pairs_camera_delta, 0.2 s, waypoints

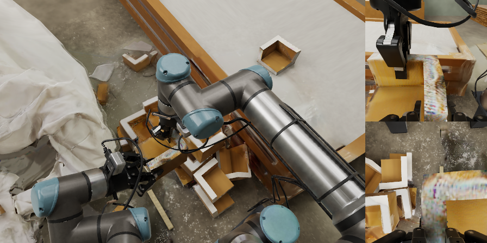R -33 48 854, -4 54 84, -84 43 -32, 21. L -80 133 798, 72 -10 69, 54 70 -46, 37. Camera 1257, 0 -51 -86

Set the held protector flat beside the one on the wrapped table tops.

R: position x=+0 y=+0 z=+0 rotation rx=+0.0 ry=+0.1 rz=+0.0 grip=-21 | L: position x=-10 y=-2 z=-16 rotation rx=+0.0 ry=-0.1 rz=+0.1 grip=+23
